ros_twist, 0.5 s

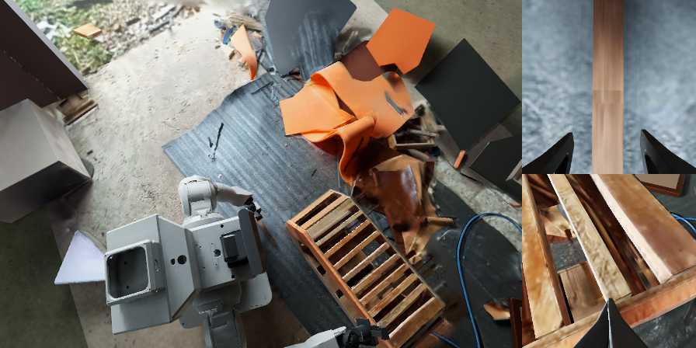R 591 -435 546, 83 -8 -55, -10 -100 0, 0. L 216 293 41, 15 -40 -91, -94 -35 0, 53. Camera 151 -87 1896, 9 34 -94, 96 -27 0

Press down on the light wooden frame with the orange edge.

right_twist: {linear: {x: 0.000, y: 0.000, z: 0.000}, angular: {x: 0.00, y: 0.00, z: 0.00}}
right_gripper: {position: 0.000}
left_twist: {linear: {x: 0.000, y: -0.001, z: -0.020}, angular: {x: 0.00, y: 0.00, z: 0.00}}
left_gripper: {position: 0.053}
